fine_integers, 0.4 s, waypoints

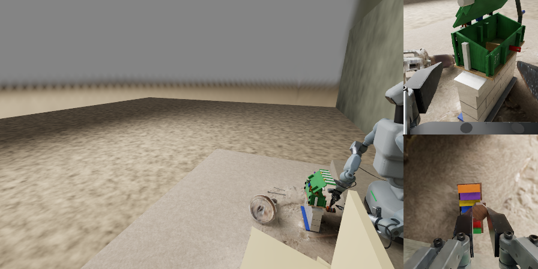R 277 -116 96, 24 7 -97, 25 -97 0, 16. L 288 286 342, 69 -71 -16, -72 -69 -6, 79. Camera 602 1836 1219, 44 -86 -28, -89 -45 0
27716,-11561,9604,-30556,-3906,-3939,1590,28838,28588,34167,18975,-8668,16582,7945

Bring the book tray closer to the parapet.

27895,-11318,7952,-30783,-3140,-3973,0,28825,28584,34152,18982,-8649,16566,7965
